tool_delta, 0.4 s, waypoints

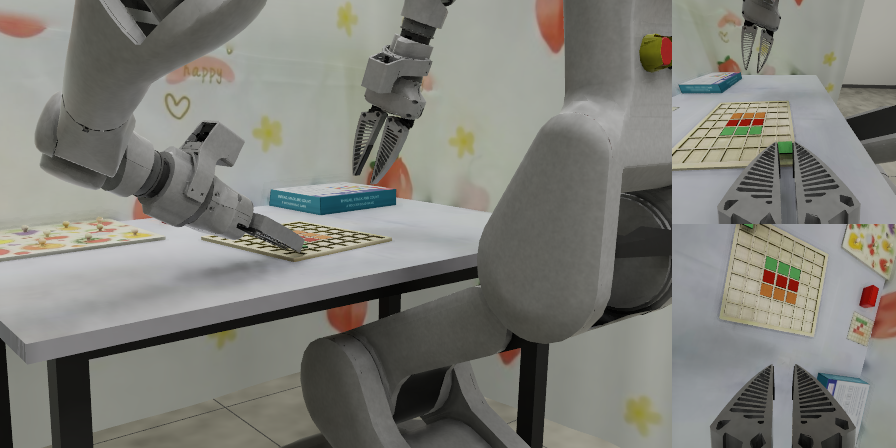R 57 132 1267, -30 94 15, -80 -34 50, 29. L -66 204 1001, 62 45 64, 72 1 -69, 21. Camera 230, 0 18 98, 100 -1 0

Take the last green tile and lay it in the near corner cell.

R500500500500500500499 L498498501500500500513
